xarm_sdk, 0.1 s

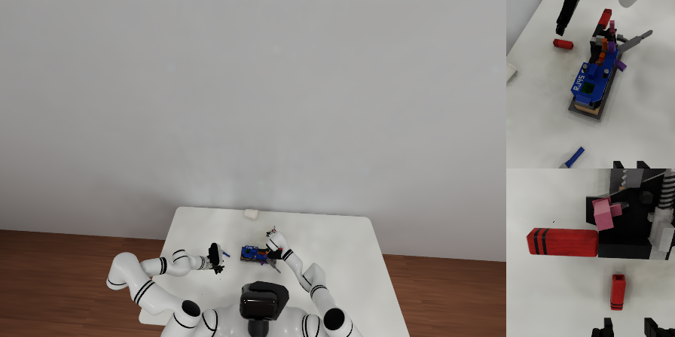R 491 -82 98, 51 -5 -86, 4 100 -4, 39. L 272 204 184, 27 -29 -92, -94 -28 -19, 20. Camera -51 22 1338, 66 3 -75, 4 -100 0
right.set_servo_cartesian([491.2, -81.8, 98.5, -177.6, 30.7, 179.2])
right.set_gripper_position(531)
left.set_servo_cartesian([272.5, 203.5, 183.6, -168.4, -20.4, -77.4])
left.set_gripper_position(280)

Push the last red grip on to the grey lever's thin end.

right.set_servo_cartesian([496.8, -79.6, 96.0, -177.6, 30.2, 177.7])
right.set_gripper_position(544)
left.set_servo_cartesian([272.5, 203.5, 183.6, -168.4, -20.3, -77.3])
left.set_gripper_position(273)
